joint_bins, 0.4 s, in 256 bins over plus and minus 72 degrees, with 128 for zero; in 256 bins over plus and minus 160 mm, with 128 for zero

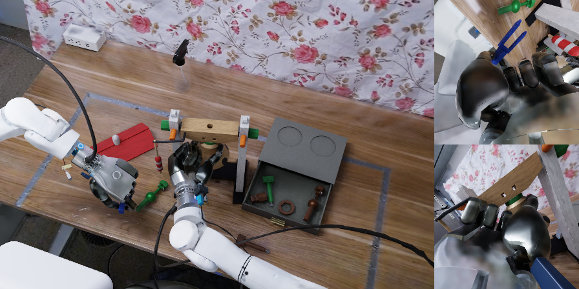R joints -15 -47 -80 -127 -150 30 44, 573 -23 244, 92 -34 18, -37 -91 18, 59, tips -4 -138 242, -5 -213 242, 9 -149 145, 31 -152 138, 49 -153 126. L joints 13 74 51 -111 37 -64 -12, 347 141 171, -5 -2 -100, 25 -97 1, 11, tips -29 161 222, -29 183 220, -17 159 128, 3 162 122, 21 171 111. Camera -113 -283 1311, 53 19 -83, 33 -94 0

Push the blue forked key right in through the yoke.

128 128 128 128 128 128 128 121 128 128 128 128 128 128 128 128 128 128 128 128 128 128 128 102 118 139 122 87 143 91 5 128 128 128 128 128 128 128 128 128 128 128 128 128 128 128
